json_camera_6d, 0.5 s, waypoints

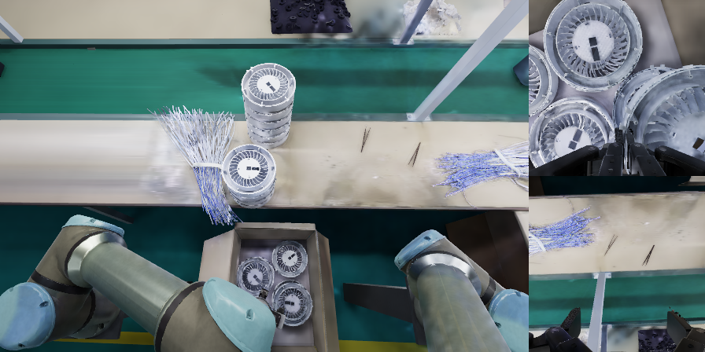R 531 -138 426, 1 -10 100, -100 -5 0, 88. L -20 483 951, 0 37 93, -36 87 -34, 5. Camera 867, -1 -36 -93
{"right": {"position": [0.531, -0.138, 0.426], "rotation": [-0.053, 0.994, 0.098, -0.999, -0.053, 0.004], "gripper": 0.088}, "left": {"position": [-0.020, 0.483, 0.951], "rotation": [0.932, 0.337, -0.136, -0.363, 0.867, -0.340], "gripper": 0.005}}

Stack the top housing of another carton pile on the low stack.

{"right": {"position": [0.531, -0.138, 0.426], "rotation": [-0.053, 0.994, 0.098, -0.999, -0.053, 0.004], "gripper": 0.088}, "left": {"position": [0.010, 0.346, 0.800], "rotation": [0.642, 0.711, -0.287, -0.766, 0.601, -0.228], "gripper": 0.000}}
